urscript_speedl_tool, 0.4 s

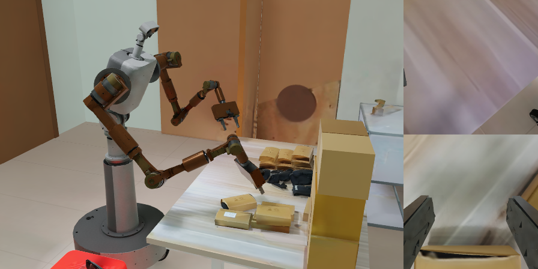R 252 821 1557, 45 88 16, 35 0 -94, 40. L 177 769 2239, 32 79 -52, -86 0 -52, 84. Base. Camera 892, 0 34 94, 100 0 0

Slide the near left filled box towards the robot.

speedl(in_tool([-0.034, 0.003, 0.032, -0.01, 0.00, 0.01]), a=5) # right
rq_move(133) # right
speedl(in_tool([0.000, 0.000, 0.000, 0.00, 0.00, 0.00]), a=5) # left
rq_move(1) # left
set_base([0.000, 0.000, 0.000])
